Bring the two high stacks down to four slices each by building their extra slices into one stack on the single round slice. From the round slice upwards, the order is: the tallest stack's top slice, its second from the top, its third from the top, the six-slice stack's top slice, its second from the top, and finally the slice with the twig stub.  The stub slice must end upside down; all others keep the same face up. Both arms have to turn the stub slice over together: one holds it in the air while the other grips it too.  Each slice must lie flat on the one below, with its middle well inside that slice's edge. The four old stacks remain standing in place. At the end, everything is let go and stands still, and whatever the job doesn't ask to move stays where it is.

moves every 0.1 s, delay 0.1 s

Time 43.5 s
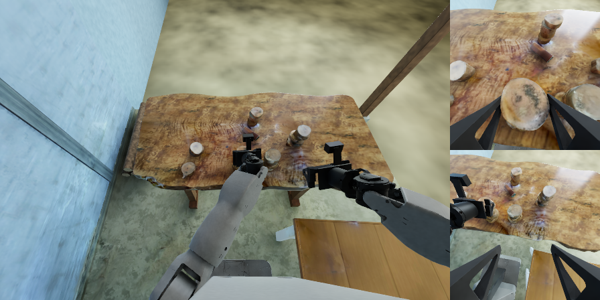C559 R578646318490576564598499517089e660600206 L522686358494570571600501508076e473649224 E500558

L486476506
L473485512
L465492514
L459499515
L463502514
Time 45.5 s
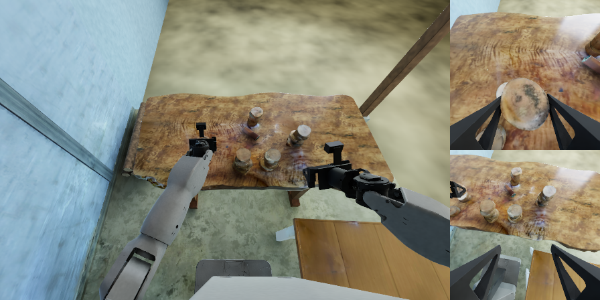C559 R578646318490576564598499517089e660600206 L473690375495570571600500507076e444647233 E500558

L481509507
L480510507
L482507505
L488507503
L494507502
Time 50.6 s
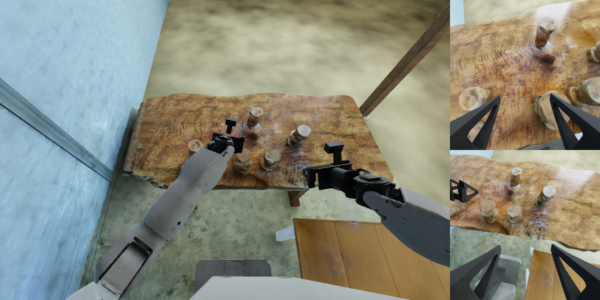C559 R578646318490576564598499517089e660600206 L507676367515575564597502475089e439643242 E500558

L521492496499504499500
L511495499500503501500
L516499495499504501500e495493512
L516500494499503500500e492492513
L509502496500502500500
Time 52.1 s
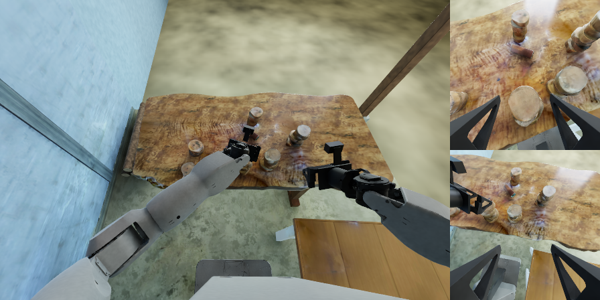C559 R578646318490576564598499517089e660600206 L523680359522577560594500465089e432638251 E500558

L495496505
L498498502
L499499501
L499499501
L499498501
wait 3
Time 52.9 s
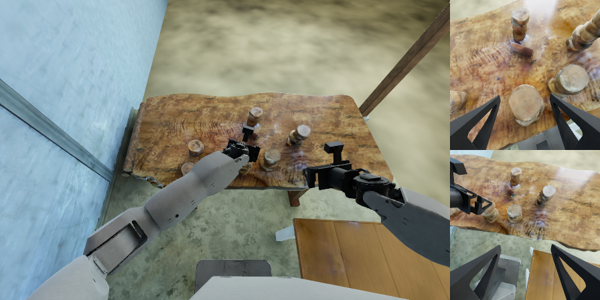C559 R578646318490576564598499517089e660600206 L522680360522577560594500465089e431637252 E500558

hold
L500506500
L500513500
L499515500
L500514498e495495504
L501509498e494494506
L500505500
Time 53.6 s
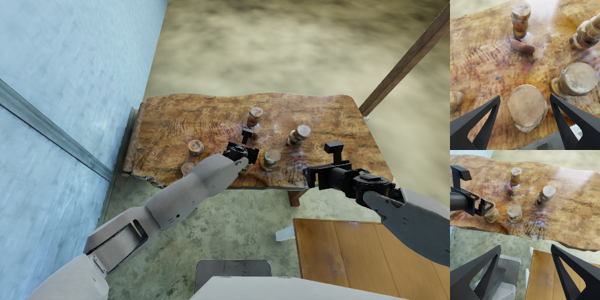C559 R578646318490576564598499517089e660600206 L522686359522577560594501465089e431636253 E500558

L497504502
L498505501
L499507498
L499507498
L500506498e496496503
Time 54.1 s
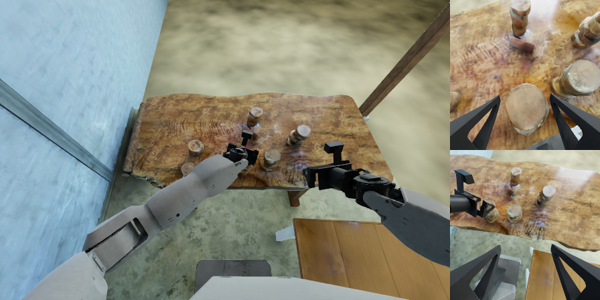C559 R578646318490576564598499517089e660600206 L522688360522576561594500466089e430636254 E500558

L500506498e496496504
L499503499
L498499501
L499498501
hold
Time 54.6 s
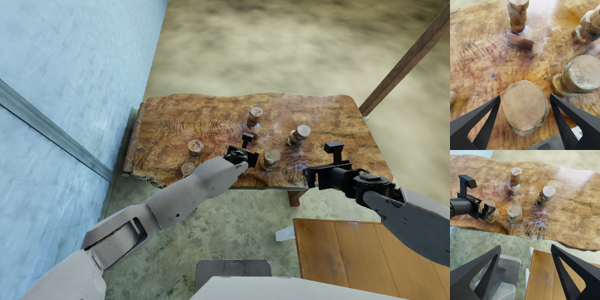C559 R578646318490576564598499517089e660600206 L522690359522577560594501465089e430635254 E500558

hold
hold
L500499500500501500460
L500499500500501500460
L500499500500500500460
L500500500500500500460
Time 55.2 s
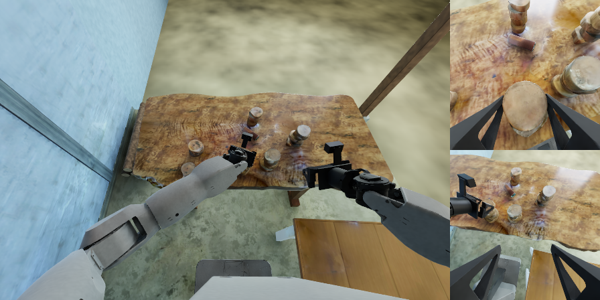C559 R578646318490576564598499517089e660600206 L522690359522577560594501465071e429635255 E500558

L501500499500500500460
L501500499500500500460
L500487499
L499475500
L487475505
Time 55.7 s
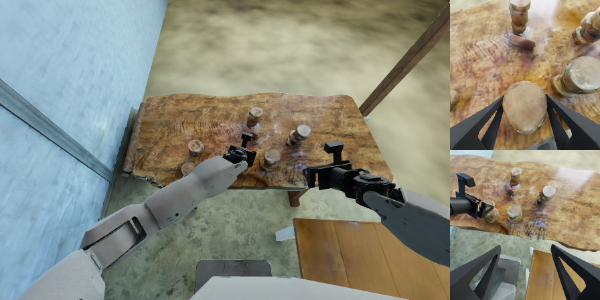C559 R578646318490576564598499517089e660600206 L521688359522577560594501465071e428634255 E500558

L473481512
L463488514
L460493514
L463496513
L464498513e474483505
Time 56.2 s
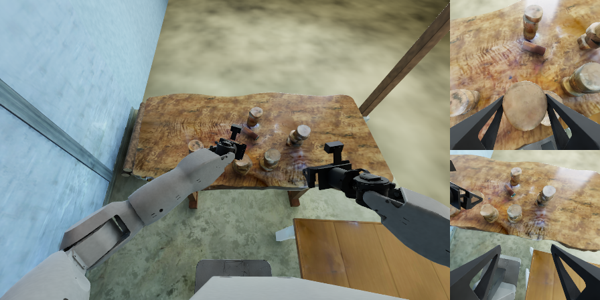C559 R578646318490576564598499517089e660600206 L509682363522577560594500465071e419630255 E500558

L463500514e475482505
L459498518
L460501515
L461502514
L462502515
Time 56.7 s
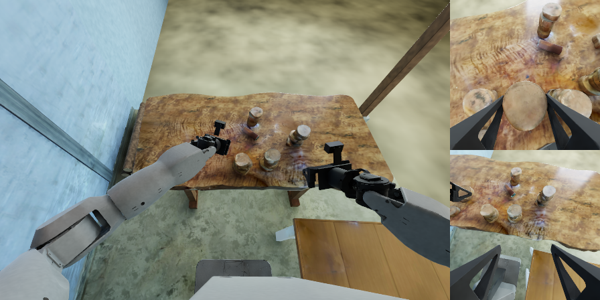C559 R578646318490576564598499517089e660600206 L492683369523577559594499465071e409624256 E500558

L462502515
L462503515
L462504514
L461505514
L465507512
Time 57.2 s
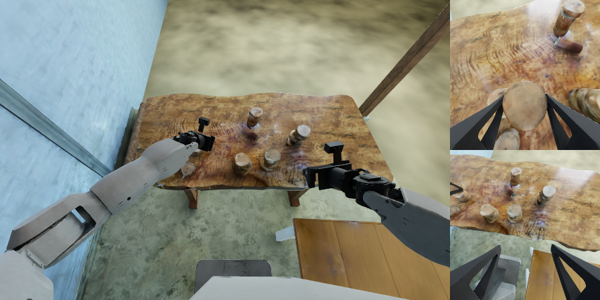C559 R578646318490576564598499517089e660600206 L477685375523577560594499465071e402619256 E500558

L471509509
L479510506
L486507504
L493507502
L497507501
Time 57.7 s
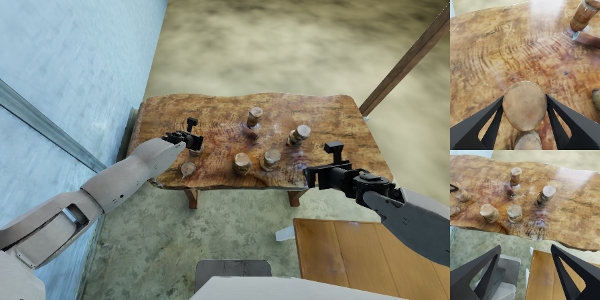C559 R578646318490576564598499517089e660600206 L463690379522577560594500466071e399617256 E500558

L498508500
L498506499
L500506499
L501506499
L501508497
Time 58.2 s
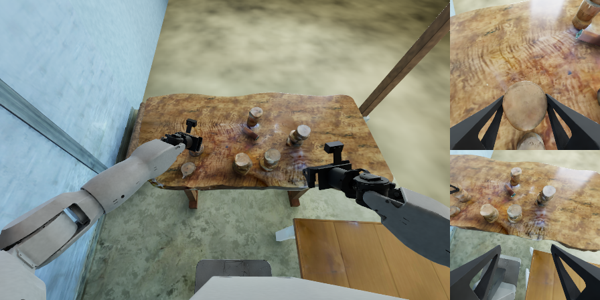C559 R578646318490576564598499517089e660600206 L461693379522576561594500466071e400617256 E500558

L502507497
L502506498
L502503499
L501501499
hold
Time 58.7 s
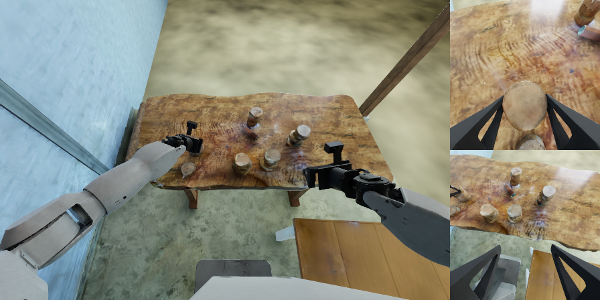C559 R578646318490576564598499517089e660600206 L461695379522577561594500466071e400618256 E500558

hold
L501500499500501500519
L501500499500501500519
L500500499500500500517
hold
hold
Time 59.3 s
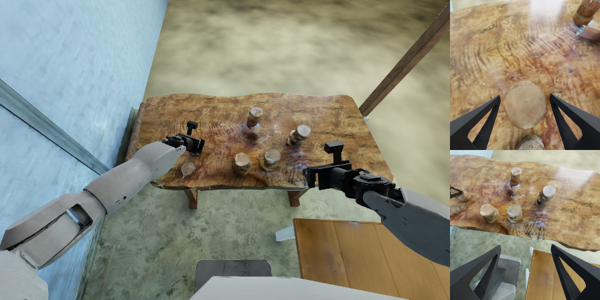C559 R578646318490576564598499517089e659601206 L462695379522576561594500465089e400618256 E500558

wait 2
R503503514500499500500 L500488500
R507506528500497500500 L500476500
R507502525 L501480499
R508500526501498499500 L492480493500498500500
R506503530500496500500e500498522 L488479484
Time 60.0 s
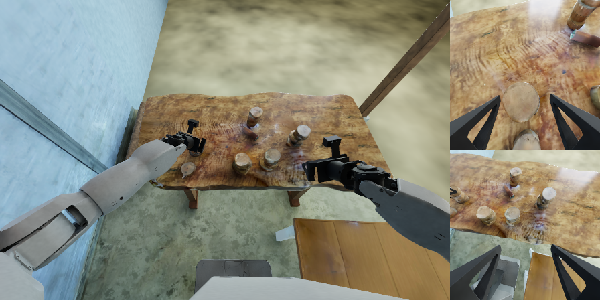C559 R580648325487577563598499521089e658602210 L463690377522576561594500465089e398617254 E500558

R510506538500496500500e499498526 L488477477499498499500
R510499532502498499500 L489485482
R511498533502498499500 L488488480499498500500
R507502533501496500500e497498523 L486487476499497501500
R508507536500496500500e496498527 L488484471
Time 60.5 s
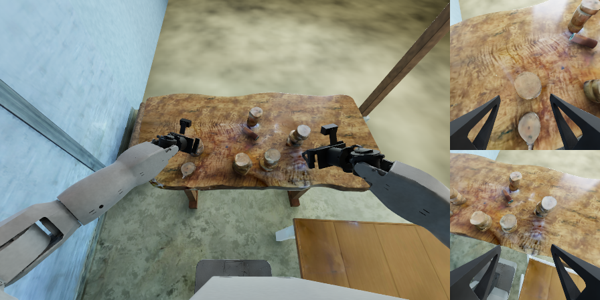C559 R583652339483577562596500527089e657603219 L458681369520576562595500469089e389613247 E500558

R509499531 L488490479499498500500
R510496533502498499500 L485490479e486493480
R507502533501496500500 L486487476500497500500
R509506537500497500500e494497528 L489488468
R507502528e498493523 L489494476499498500500
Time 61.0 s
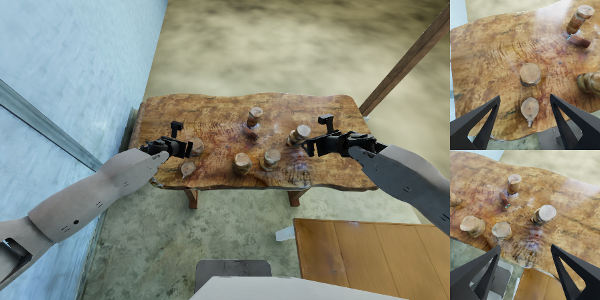C559 R587656354479577560594499533089e655604229 L452673358517576563596500473089e381609238 E500558

R508498532501497500500 L487492478
R510498538501496500500 L486487476499497500500
R513501542501497499500 L487483472
R507500529 L486490479500498500500
R504503527501498500500 L487492479500498500500
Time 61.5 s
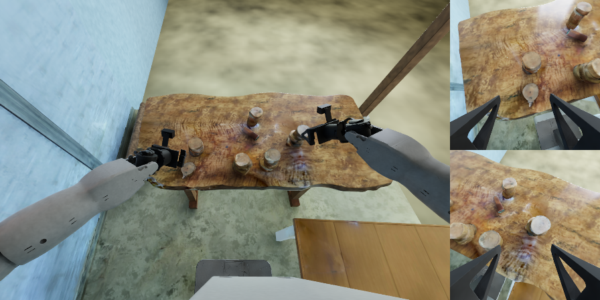C559 R592658369476577559592499538089e651603240 L446669346515577562597500476089e373601229 E500558

R506506531501496500500e491495525 L487489477499497500500
R509509537500496500500e489494530 L489486473
R508498531 L488489482500498501500
R508496533503498500500 L489492485e492486487
R505505530501496500500 L493493486
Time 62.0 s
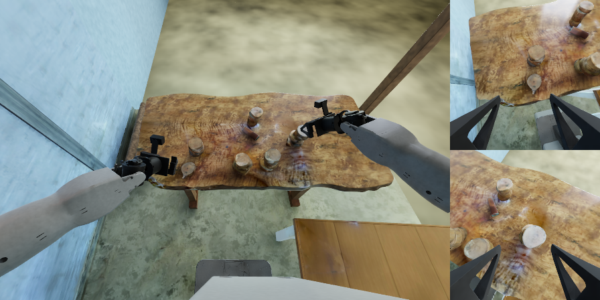C559 R595663382472577557590500544089e647603251 L440664336512577563598501480089e366592222 E500558

R507512527 L496495484499499499500
R502506521500498500500 L494497487
R500506514 L496498494
R502508509501498501500 L499498498
R503511504
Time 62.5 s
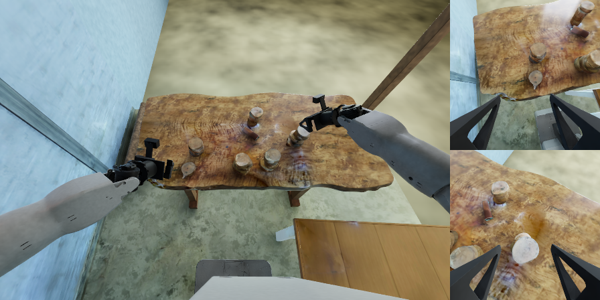C559 R597668392470577556588500548089e641603259 L437662332512577563598501481089e364588219 E500558

R502510501
R499506500
R498505499
R499506497
R500506497
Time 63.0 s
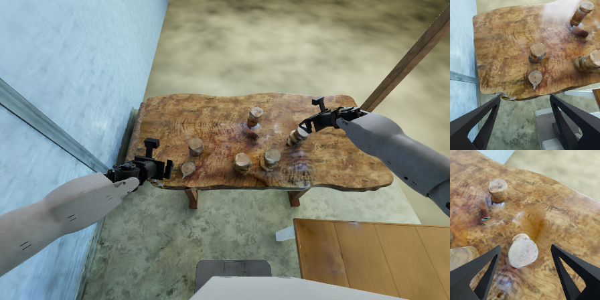C559 R597671393469576556587500548089e640604260 L438662332512577563598500481089e364588219 E500558

R500507497
R500507497
R500505497
R500502498
hold
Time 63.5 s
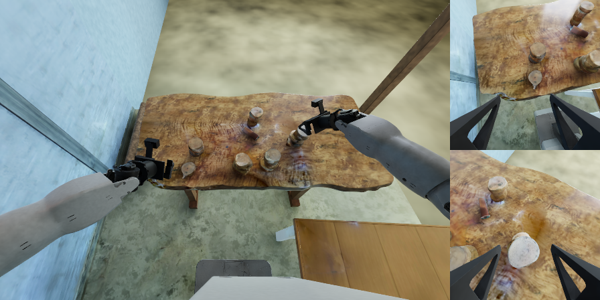C559 R597674392469577556587500549089e639605259 L438662331512577563598500481089e364588219 E500558

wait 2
R499508498
R499515497
R497518496
R496518495
R497514497
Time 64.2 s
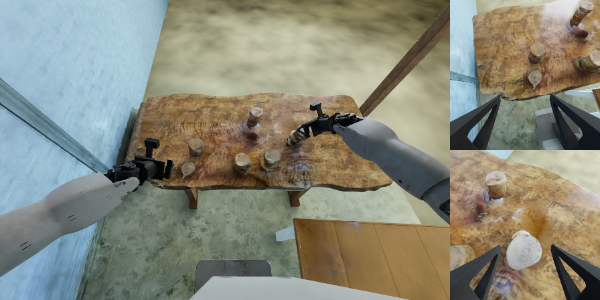C559 R597679391469577556587500549089e638606259 L438662331512577563598500481089e364588219 E500558

R499510498
R500506499
R500506499
R499507499
R499506498
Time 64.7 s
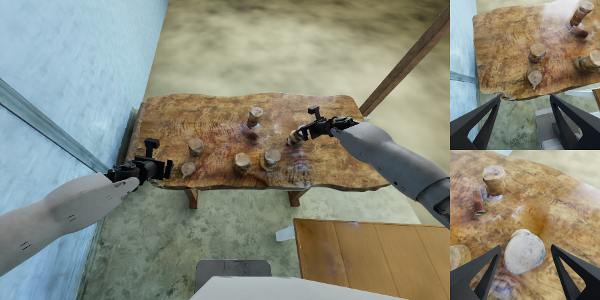C559 R597683391469577556588499548089e637608259 L438662331512577563598500481089e364588219 E500558

R498506497
R498505498
R499505498
R499504498
R499503499
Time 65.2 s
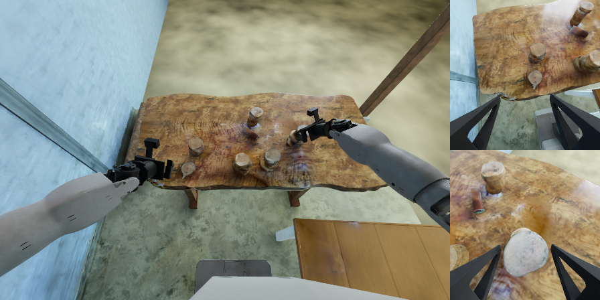C559 R597685390469577556588499548089e636609259 L438662332512577563598500481089e364588219 E500558

hold
hold
hold
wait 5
R500499500500499499460
R500499500500499499460
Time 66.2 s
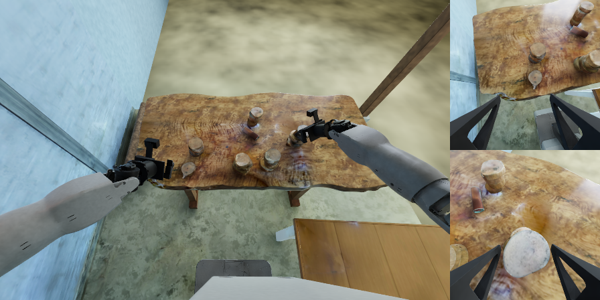C559 R597686390469577556587499549082e636609259 L438662332512577563598500481089e364588219 E500558

R500498500500500500460
R500499499500500500460
R500498500500500500460
R501497501500500500460
R500485500
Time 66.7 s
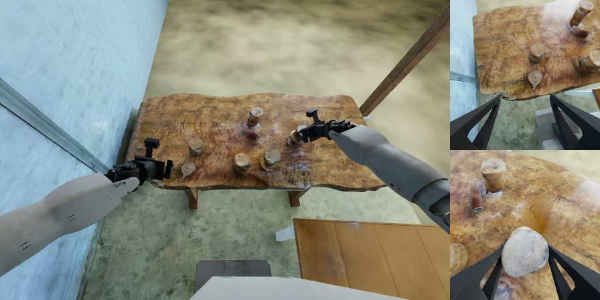C559 R597687390469577556587499549072e636609259 L438662332512577563598500481089e364588219 E500558

R499474500
R485473500
R477476502
R466481500
R460489498
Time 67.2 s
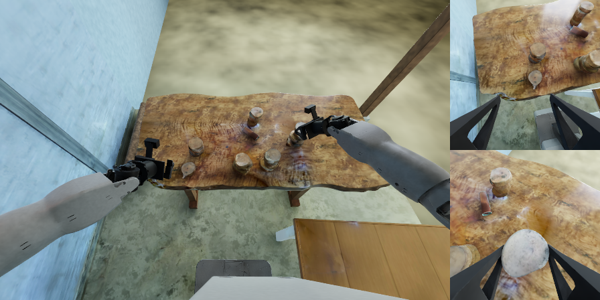C559 R591679389470578556587499549072e637608258 L438662332512577563598500481089e364588219 E500558

R457493499
R457497497
R472498497
R472498499
R469498499
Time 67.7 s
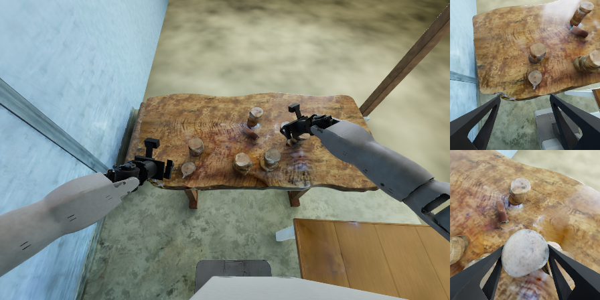C559 R574677388469577555587499550072e633611260 L438662332512577563598500481089e364588219 E500558

R463498499
R468498498
R467498498
R468499498
R463500497
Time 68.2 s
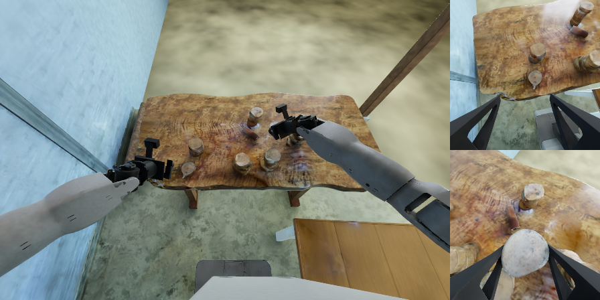C559 R560677387469577556587499550072e626615262 L438662332512577563598500481089e364588219 E500558

R471499497
R467498497
R467499498
R463500498
R470499497
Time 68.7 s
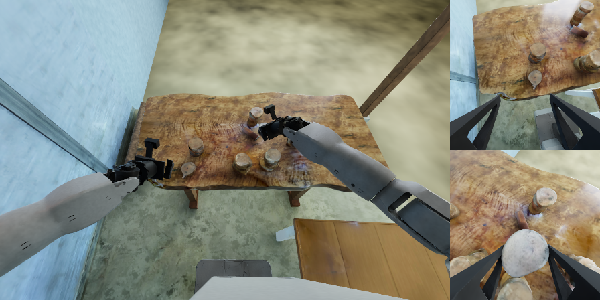C559 R546678387470577556587498549072e618619265 L438662332512577563598500481089e364588219 E500558

R469499497
R468501497e485501508
R463501497e482502510
R472498499
R470492502
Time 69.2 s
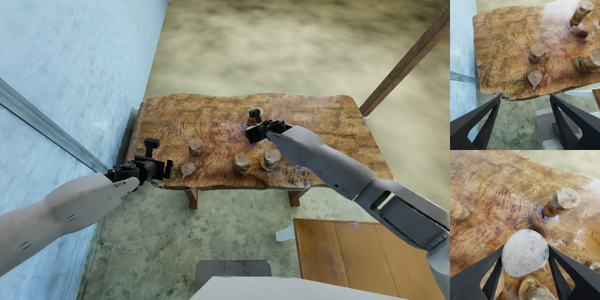C559 R530681384470578555587499550072e610622267 L438662332512577563598500481089e364588219 E500558

R469494502
R463497501
R471497499
R469496499e485498509
R467497499e482497511
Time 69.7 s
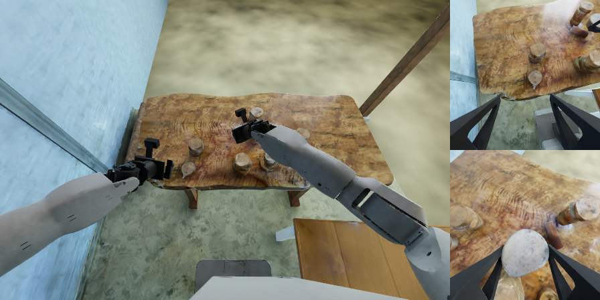C559 R515680383469577555587500550072e600624270 L438662332512577563598500481089e364588219 E500558

R465496502
R473493503
R469493500
R467496500
R463499500
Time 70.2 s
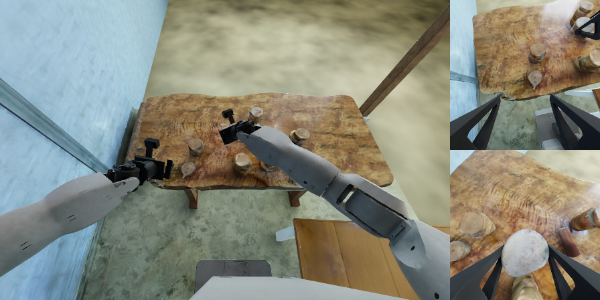C559 R503680382468577555587500550072e593625273 L438662332512577563598500481089e364588219 E500558

R471497499
R468495498e482495509
R467496501e478494510
R465496503
R473493503
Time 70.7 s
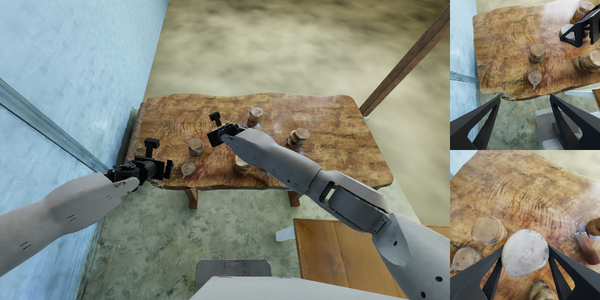C559 R488683381470578555587499549072e581625276 L438662332512577563598500481089e364588219 E500558

R468494499
R467499500
R464502499
R472498498
R471499497
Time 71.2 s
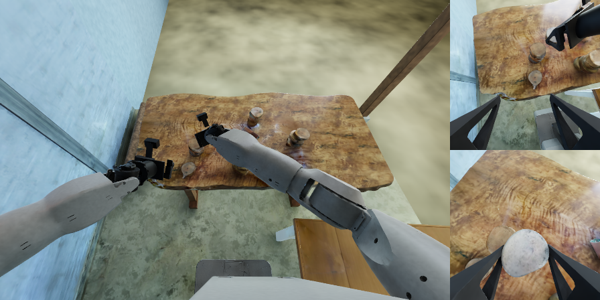C559 R473685380469578555587499549072e569625277 L438662332512577563598500481089e364588219 E500558

R475503500
R478505500
R482503499
R486504498
R492505500e494495503
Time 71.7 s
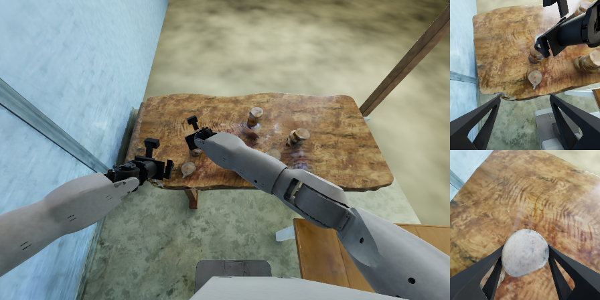C559 R464688379469578555587500549072e559624277 L438662332512577563598500481089e364588219 E500558

R497507500e497496503
R499503502
R500501503
R497501501
R497503500
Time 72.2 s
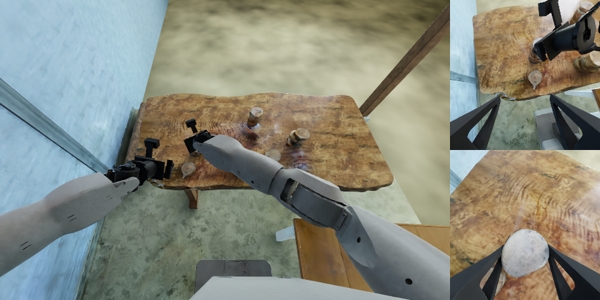C559 R462692378470578555587499549072e557624278 L438662332512577563598500481089e364588219 E500558

R497503500
R498504499
hold
hold
hold
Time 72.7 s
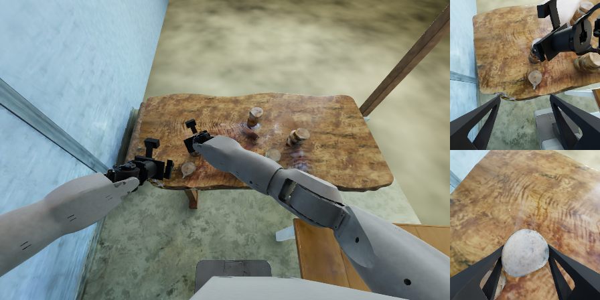C559 R462693379469577556587499549072e556623277 L438662332512577563598500481089e364588219 E500558

hold
R499499499500500500518
R500499500500500500518
R500499500500500500516
hold
hold
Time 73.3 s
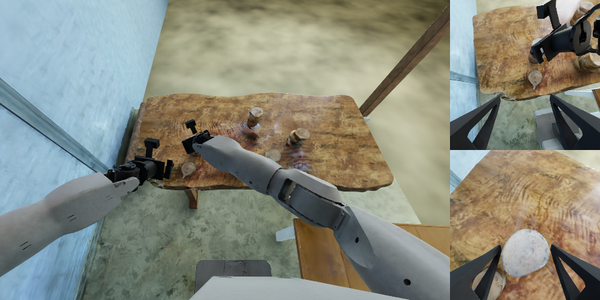C559 R462693379469577556587499549089e556623277 L438662332512577563598500481089e364588219 E500558

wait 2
R501486500
R502473500
R514471503
R531479507
R545486510
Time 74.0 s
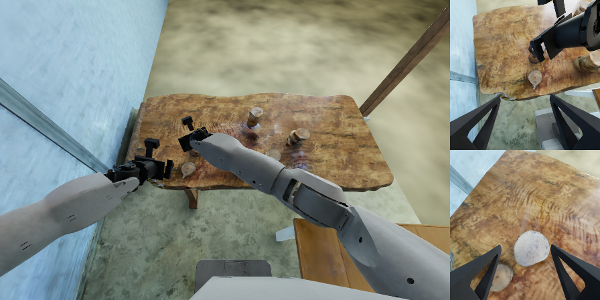C559 R460684377467577555586501551089e560624278 L438662332512577563598500481089e364588219 E500558

R550491511
R546493509
R542494507
R527497504
R529497505
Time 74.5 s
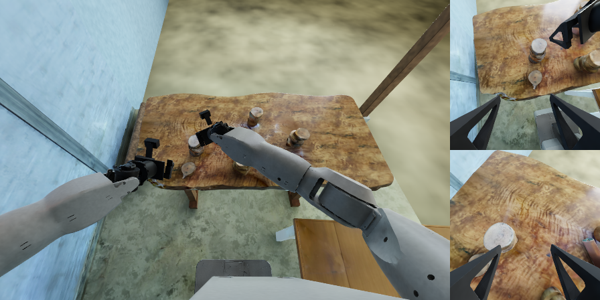C559 R481680381469577556587499550089e577624278 L438662332512577563598500481089e364588219 E500558

R533497504
R538495504
R533498506e527492502
R535499506e527490502
R535496506
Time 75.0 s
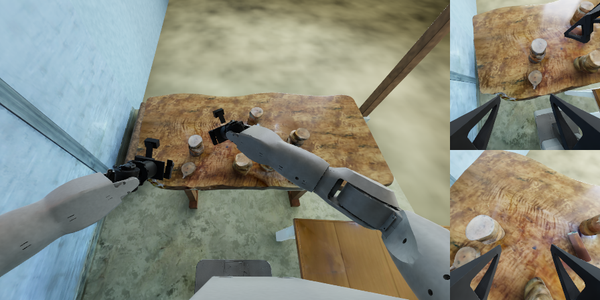C559 R493679382468577555587500549089e588622277 L438662332512577563598500481089e364588219 E500558

R538491509
R529493509
R532494509
R534494507
R539492507
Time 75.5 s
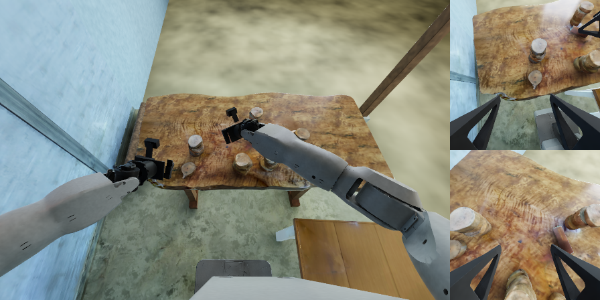C559 R508679383469578555587500550089e599619276 L438662332512577563598500481089e364588219 E500558

R531493508
R534493509
R534493507e525486500
R538492507e528484499
R532492509
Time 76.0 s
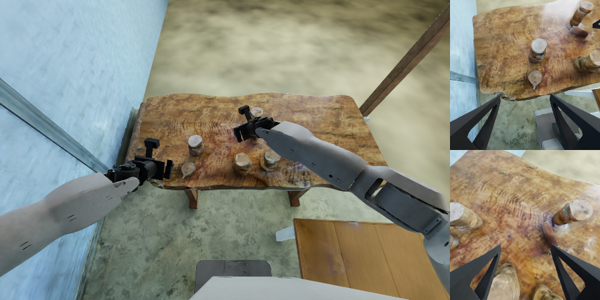C559 R521677385468577555586501550089e609616275 L438662332512577563598500481089e364588219 E500558

R534494509
R534494507
R538493507
R531493507
R533494507
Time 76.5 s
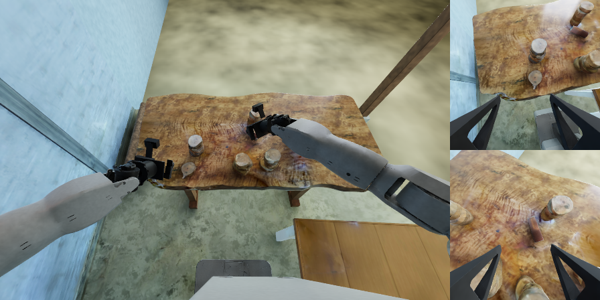C559 R534676387467577554586501550089e618612273 L438662332512577563598500481089e364588219 E500558

R535494507
R540493508
R532493507
R534494507
R535494506
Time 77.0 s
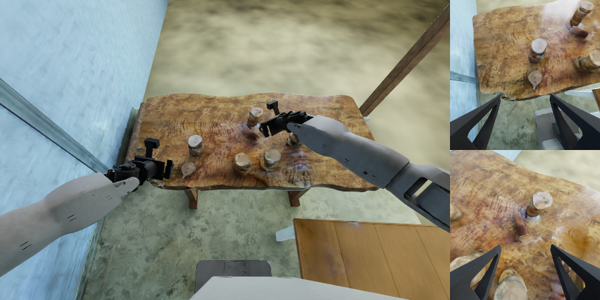C559 R550674389468577555587500549089e626608271 L438662332512577563598500481089e364588219 E500558

R539493508
R531494507
R535495507
R535495506
R540494507
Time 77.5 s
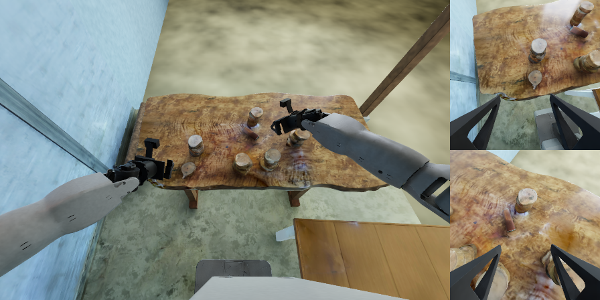C559 R565673391468577555587500550089e632603269 L438662332512577563598500481089e364588219 E500558

R531494506
R534495506
R535496505
R541497505
R532497505
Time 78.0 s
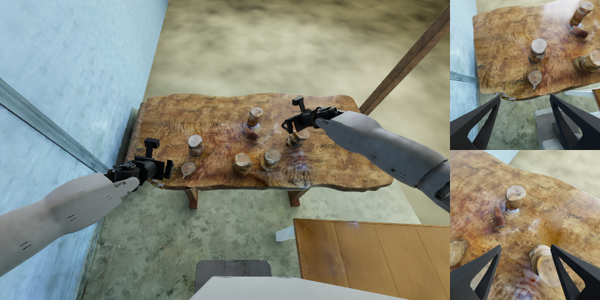C559 R578672393467577555586501550089e637600267 L438662332512577563598500481089e364588219 E500558

R532499504
R527502502
R527503501e504500494
R522502501e503501494
R517506498
